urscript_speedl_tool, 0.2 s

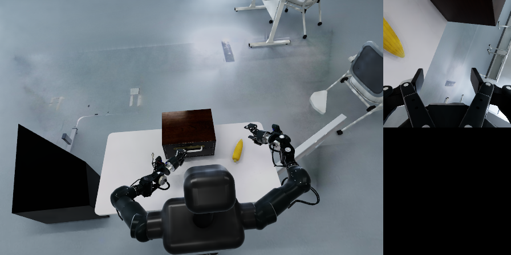R 322 1156 729, -47 60 65, -41 -80 45, 73. L -65 1234 639, 58 26 77, -3 -94 34, 14. Camera 1378, -2 83 55, 100 3 0

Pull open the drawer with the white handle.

speedl(in_tool([0.000, 0.000, 0.000, 0.00, 0.00, 0.00]), a=5) # right
rq_move(45) # right
speedl(in_tool([-0.027, -0.013, -0.033, -0.01, -0.01, -0.01]), a=5) # left
rq_move(255) # left
